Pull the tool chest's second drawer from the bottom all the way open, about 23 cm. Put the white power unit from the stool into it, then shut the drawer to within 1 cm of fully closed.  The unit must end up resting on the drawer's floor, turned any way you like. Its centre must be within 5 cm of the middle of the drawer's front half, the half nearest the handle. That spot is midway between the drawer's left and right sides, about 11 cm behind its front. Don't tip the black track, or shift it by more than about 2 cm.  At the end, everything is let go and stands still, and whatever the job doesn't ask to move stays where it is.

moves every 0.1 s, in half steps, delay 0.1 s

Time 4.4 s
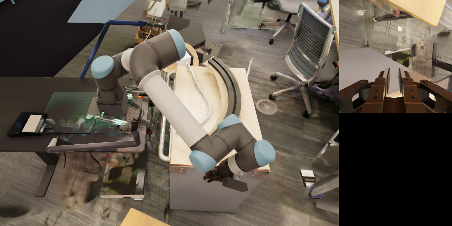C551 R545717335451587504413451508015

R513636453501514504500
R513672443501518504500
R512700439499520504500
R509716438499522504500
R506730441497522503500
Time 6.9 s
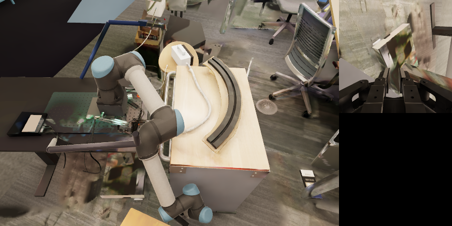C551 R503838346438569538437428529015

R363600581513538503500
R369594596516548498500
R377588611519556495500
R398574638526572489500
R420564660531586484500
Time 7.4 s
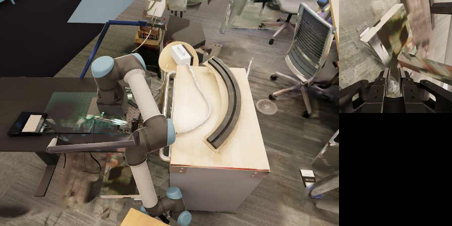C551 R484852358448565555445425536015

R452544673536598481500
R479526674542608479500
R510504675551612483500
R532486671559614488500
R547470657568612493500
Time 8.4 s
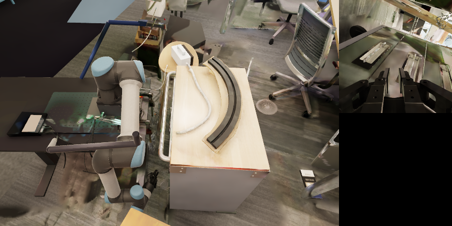C551 R485853405541518590479406528015

R542462553563556505500
R532472537548542504500
R520482524532526503500
R512490514519516502500
R506494507509508502500
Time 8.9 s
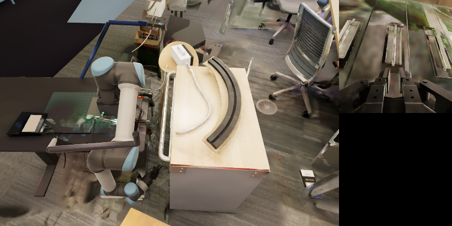C551 R491848413565493576485401503015

R503498503504504501500
hold
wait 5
R504498509
R511498518
R524500539500502502500
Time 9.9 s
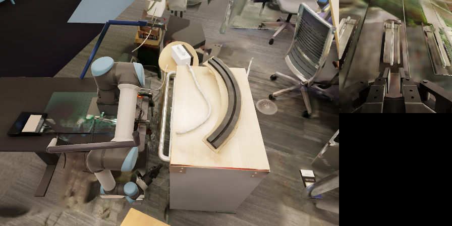C551 R491847414567491574486401500015

R538500561
R548500579500504502500
R556498593499504504500
R558498595
R556498593499504504500
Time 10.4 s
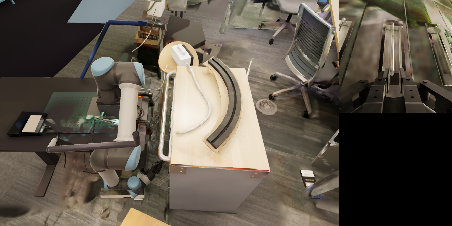C551 R497847424568491573487401500015

R551498580
R543498568
R533498552
R524498539
R516500525
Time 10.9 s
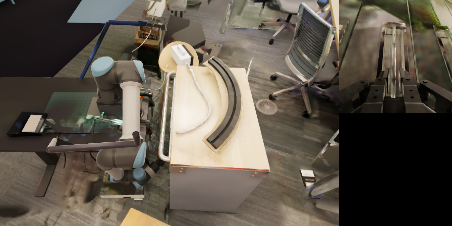C551 R504847435570492571489401500015

R510500514
R506500507
R503500503
hold
hold
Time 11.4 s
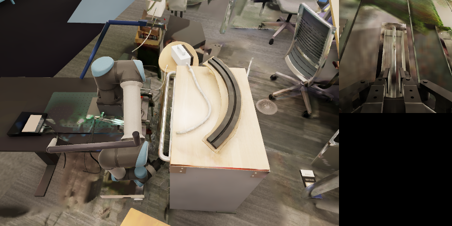C551 R506847438570492571489401500015

R500502500500500500485
R500502500500502500485
R500502500500502500485
hold
R494500499500500500491
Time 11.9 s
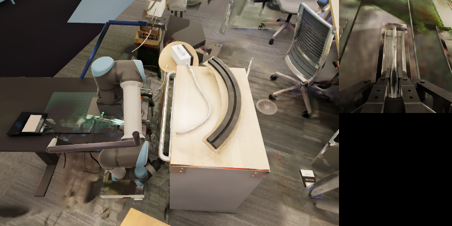C551 R506847438570493571489401501008

R487500499500500500493
R471500501500498500493
R455500501500498500493
R439500503
R427500504
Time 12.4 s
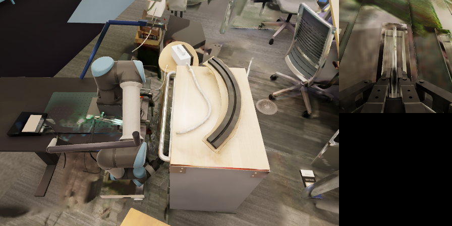C551 R503847438570492571489401500007

R408500504498486500493
R392500506498474500493
R378500507495458497493
R368500506492446494493
R362500507490440486493
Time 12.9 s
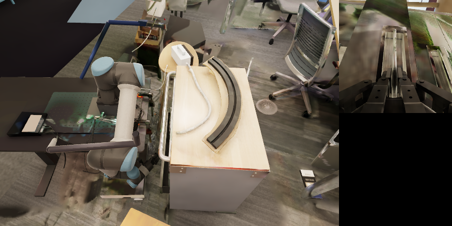C551 R489847439563493577488401500007

R357500506488438476493
R361500505490448476493
R366500506490458478493
R376500506494472485493
R386500506496482491493
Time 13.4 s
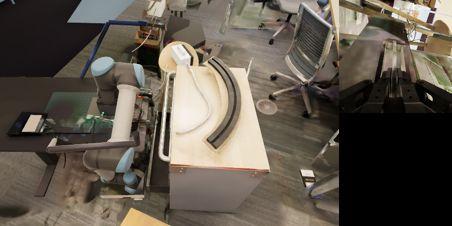C551 R469847440539492592478402501007

R396500505497490497493
R406500503500494498493
R418500504
R429500503
R445500501
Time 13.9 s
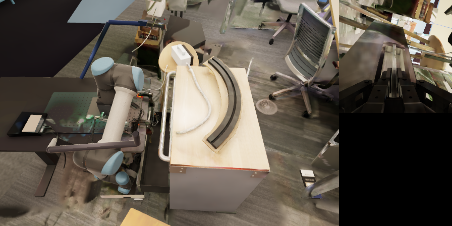C551 R456847441534492594476403501007

R457500500
R471500499
R481500498
R487500499
R491500498
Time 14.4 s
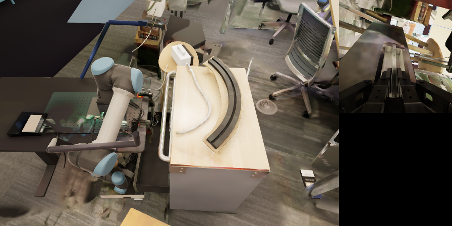C551 R449847442533492594475403500007

R493500498
R493500498
R495500497
R495500497
R495500497
R495500497
R495500497
R496500499
R496500499
R496500499
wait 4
R500500498498500500514
R499500496498500500512
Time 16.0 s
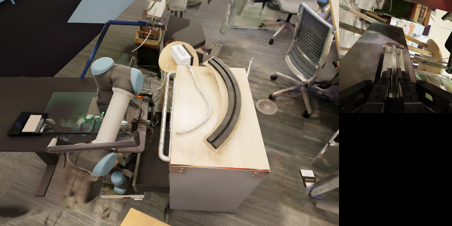C551 R448847442533492594476403500007

R495502489498500500512
R491502480500500500512
R479504456500500500510
R470506435
R451510434505484521500
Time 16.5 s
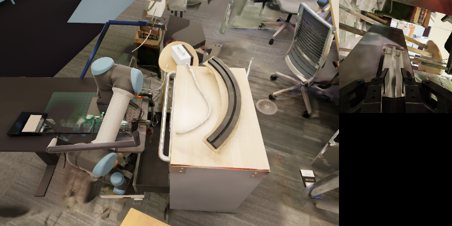C551 R447847439532492594476403500019

R434514440508468541500
R410504427511452571500
R392494413515440593500
R387466384511434613500
R387442359506432626500
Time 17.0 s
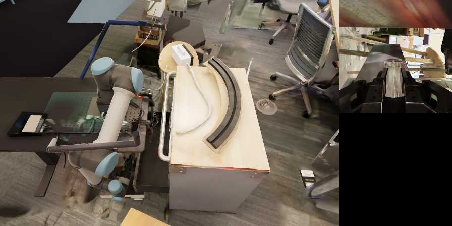C551 R435848429516494599501400493019

R403420343498430634500
R421404332489430639500
R447398334478430637500
R468396339468428638500
R492406350456426632500
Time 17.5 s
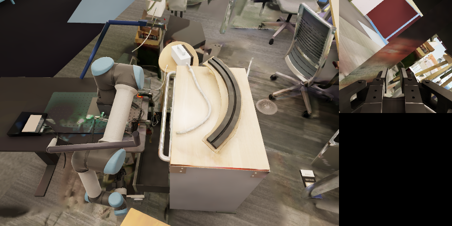C551 R420837407482494598565425507019

R510414357447424626500
R526438362432422618500
R535456366422418608500
R544492361405424591500
R549524356394426578500
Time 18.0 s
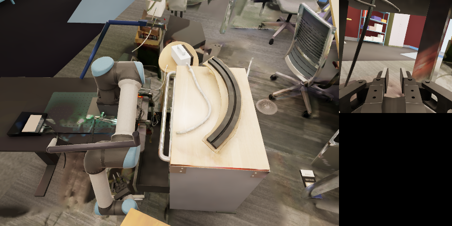C551 R420826385446497584583486554019

R563570363377442561500
R575606370366456548500
R613636383356482527500
R647654394352502508500
R690654404364528484500
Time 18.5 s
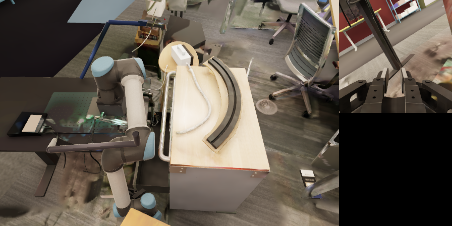C551 R430837364421522558560550562019

R721648412377544462500
R744628421402554446500
R760608427424556434500
R767578440446550431500
R772552449464542429500
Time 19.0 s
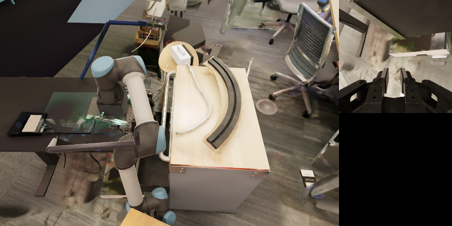C551 R462858351441567545578562511019

R768524460475530434500
R764502470485520438500
R755476474489512445500
R749458475491506449500
R737438476491500455500
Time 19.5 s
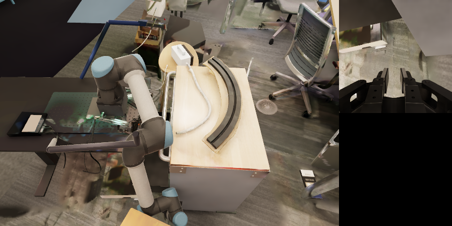C551 R501861344473587541594533492019

R729424474490496461500
R711406470488494468500
R698394468487492472500
R680382460487494474500
R666374453488494476500
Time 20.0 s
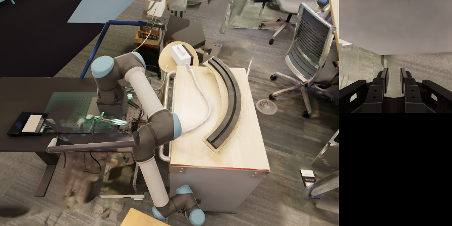C551 R533850340489593535599515492019

R650366447490496478500
R636362442493498479500
R622366443494500483500
R612372445494500485500
R592394457495500489500
